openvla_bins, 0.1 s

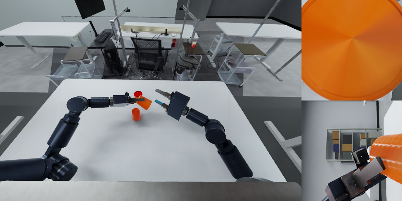R 37 -23 570, -82 -46 35, -1 61 79, 83. L -60 1 622, 93 -4 36, 35 -16 -92, 57. Base. Head 0 52. Camera 675, 1 -62 -79

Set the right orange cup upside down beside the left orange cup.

128 128 128 128 128 128 225 132 131 133 140 125 145 47 128 128 128 128 128
